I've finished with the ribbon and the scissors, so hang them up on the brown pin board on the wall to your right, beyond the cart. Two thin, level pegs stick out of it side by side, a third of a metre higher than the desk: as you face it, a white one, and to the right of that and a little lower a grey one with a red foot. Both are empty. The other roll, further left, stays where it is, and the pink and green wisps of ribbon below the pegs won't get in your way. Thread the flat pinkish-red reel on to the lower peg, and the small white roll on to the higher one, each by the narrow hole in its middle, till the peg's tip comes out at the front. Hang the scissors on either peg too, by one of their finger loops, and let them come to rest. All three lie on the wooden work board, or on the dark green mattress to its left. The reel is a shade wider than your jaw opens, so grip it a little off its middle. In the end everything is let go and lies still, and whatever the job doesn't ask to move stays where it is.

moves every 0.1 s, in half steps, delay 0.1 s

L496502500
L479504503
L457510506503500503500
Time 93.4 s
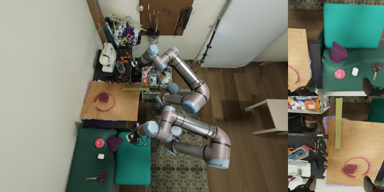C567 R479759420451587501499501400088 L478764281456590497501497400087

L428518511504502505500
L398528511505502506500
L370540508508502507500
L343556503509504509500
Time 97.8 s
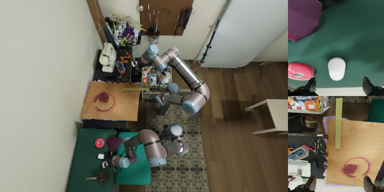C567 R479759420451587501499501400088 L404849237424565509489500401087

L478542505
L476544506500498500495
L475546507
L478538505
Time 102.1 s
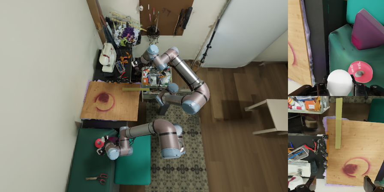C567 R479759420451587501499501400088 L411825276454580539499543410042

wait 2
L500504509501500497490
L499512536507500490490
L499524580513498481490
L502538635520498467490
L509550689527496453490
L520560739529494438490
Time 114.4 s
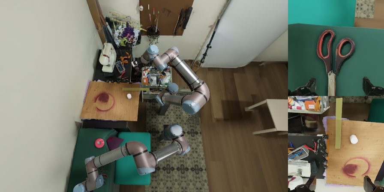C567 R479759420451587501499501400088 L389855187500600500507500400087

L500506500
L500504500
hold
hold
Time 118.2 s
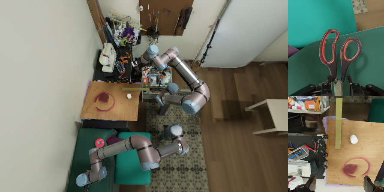C567 R479759420451587501499501400088 L396845208501600500475501403025

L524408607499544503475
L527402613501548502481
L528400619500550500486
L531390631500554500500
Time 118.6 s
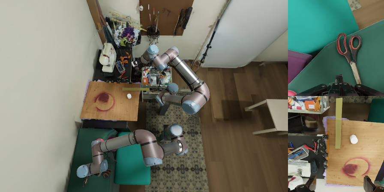C567 R479759420451587501499501400088 L399834222500600500455500410000

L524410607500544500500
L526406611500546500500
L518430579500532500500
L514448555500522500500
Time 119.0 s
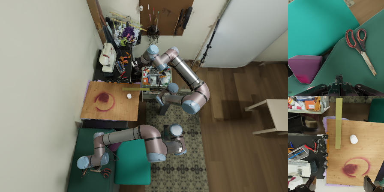C567 R479759420451587501499501400088 L402824236501600500439500421000

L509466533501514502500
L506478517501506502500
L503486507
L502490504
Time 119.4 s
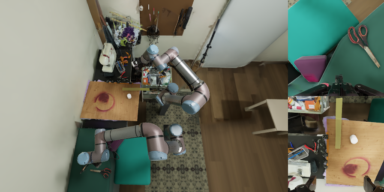C567 R479759420451587501499501400088 L403820240500600500434500425000

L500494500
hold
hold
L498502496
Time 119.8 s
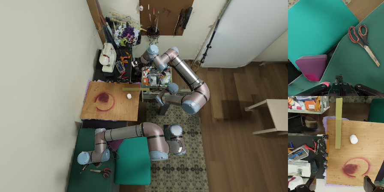C567 R479759420451587501499501400088 L403819240500600500434500425000

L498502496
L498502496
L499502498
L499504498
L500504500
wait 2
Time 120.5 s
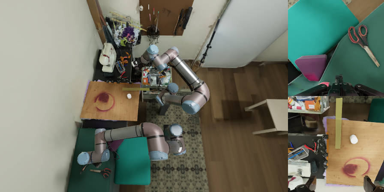C567 R479759420451587501499501400088 L403819240500600500435500424000

hold
hold
L499508492500498500514
L497518484500494500510
L497526475500490500510
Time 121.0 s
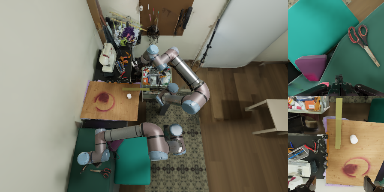C567 R479759420451587501499501400088 L403820240500600500435500424000

L497530469500488500510
L496534467500486500500
L496536467500486500500
L497532469500486500500
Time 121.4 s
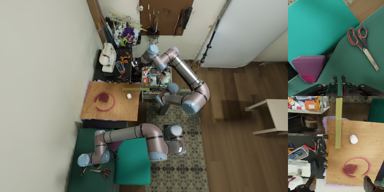C567 R479759420451587501499501400088 L403824236500600500439500421010

L497532469500486500513
L497532469500486500513
L496532467500486500513
L495534465500486500512
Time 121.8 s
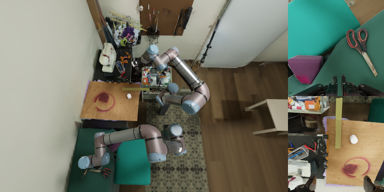C567 R479759420451587501499501400088 L402828232500600500443500418022

L495534465500484500500
L495534465500484500500
L495536465500484500500
L494534468500486500500
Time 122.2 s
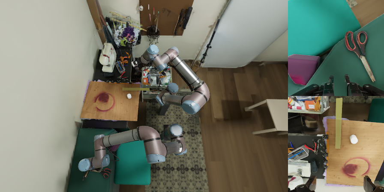C567 R479759420451587501499501400088 L402832228500600500449500414023

L493534466500486500512
L493534466500486500512
L495534465500486500512
L495534465500484500512
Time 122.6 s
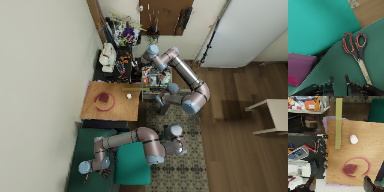C567 R479759420451587501499501400088 L401836224500600500454500411034

L495534465500484500500
L495534465500484500500
L495536465500484500500
L495534465500486500500
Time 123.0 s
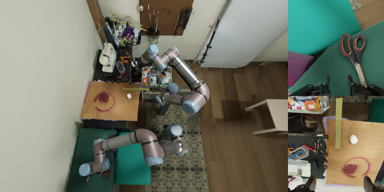C567 R479759420451587501499501400088 L400840220500600500459500409035

L495534465500486500512
L495534465500486500512
L495534465500486500512
L495534465500486500512
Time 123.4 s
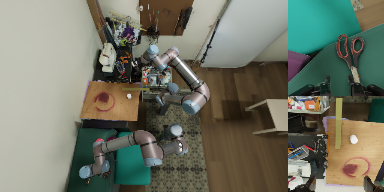C567 R479759420451587501499501400088 L400844216501600500465500406046

L496534467500486500500
L497532469500486500500
L496530471500486500500
L497528473500488500500
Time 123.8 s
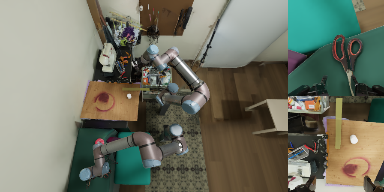C567 R479759420451587501499501400088 L399848212501600500470501405047

L496524476500488500500
L497520479500492500500
L496516482500492500509
L497516484500494500509
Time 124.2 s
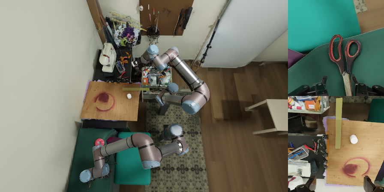C567 R479759420451587501499501400088 L399851210501600500474501403047

L497514484500494500509
L497514484498494501508
L498514486498494501500
L498512486500494500500
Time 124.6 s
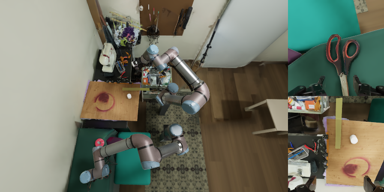C567 R479759420451587501499501400088 L399853208501600500476500403056

L499512487
L499510487500494500500
L500510489
L499508492
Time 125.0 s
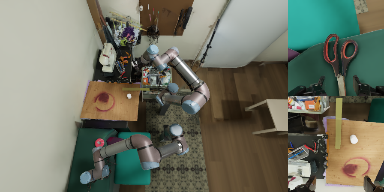C567 R479759420451587501499501400088 L398854206501600500478500402056

L499508492
L499506492501496502500
L499506494
L499506494
